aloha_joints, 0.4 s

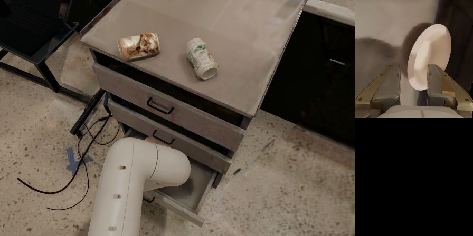R joints 23 82 33 89 -132 54 44, 631 100 142, 65 13 -75, 73 15 66, 39. Camera 279 -222 1330, 45 23 -86, 45 -89 0
[0.395, 1.431, 0.572, 1.552, -2.295, 0.939, 0.768, 0.24]

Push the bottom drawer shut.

[0.377, 1.390, 0.602, 1.622, -2.287, 0.979, 0.777, 0.25]
